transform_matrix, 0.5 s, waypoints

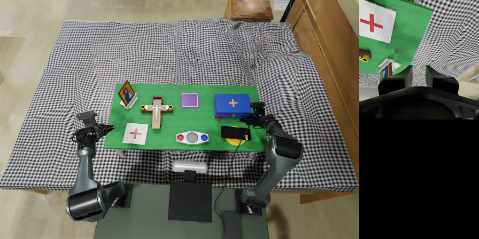R 433 -356 341, 56 4 -83, -5 100 1, 34. L 262 397 460, 49 18 -85, -34 94 0, 21. Camera -138 21 1347, 47 1 -88, 5 -100 2
right matrix: -0.829 -0.051 0.557 0.433 -0.034 0.999 0.040 -0.356 -0.558 0.015 -0.830 0.341; gripper: 0.034
left matrix: -0.801 -0.341 0.493 0.262 -0.288 0.940 0.182 0.397 -0.525 0.004 -0.851 0.460; gripper: 0.021

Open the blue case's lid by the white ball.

right matrix: -0.820 -0.057 0.570 0.445 -0.047 0.998 0.032 -0.356 -0.570 0.000 -0.821 0.331
left matrix: -0.800 -0.340 0.495 0.262 -0.287 0.940 0.182 0.398 -0.527 0.003 -0.850 0.461
